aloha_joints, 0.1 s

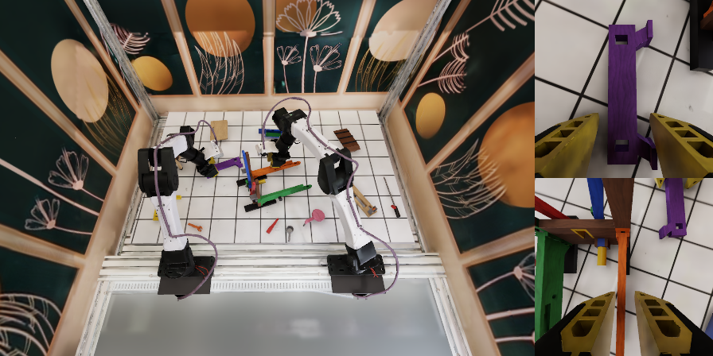R joints 29 141 133 -79 -28 -81, 397 -7 92, -17 44 -88, 94 33 -2, 22. L joints 4 125 87 -47 30 69, 426 246 17, 10 -50 -86, -93 -36 9, 59. Camera -182 3 951, 51 1 -86, -1 -100 -1
[0.062, 2.185, 1.526, -0.817, 0.522, 1.201, 0.64, 0.511, 2.460, 2.329, -1.375, -0.487, -1.406, 0.24]

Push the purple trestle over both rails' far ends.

[0.060, 2.183, 1.528, -0.806, 0.513, 1.194, 0.64, 0.511, 2.460, 2.329, -1.375, -0.487, -1.406, 0.24]
